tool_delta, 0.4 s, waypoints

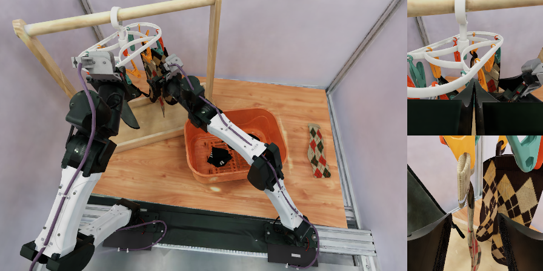R -157 611 580, -70 -11 71, 71 1 71, 61. L -209 446 448, 1 -15 99, 100 0 -1, 0. Camera 944, 2 87 49, 100 -2 0

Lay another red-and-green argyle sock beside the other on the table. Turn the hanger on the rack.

R495492499502497499439 L500500500500500500501
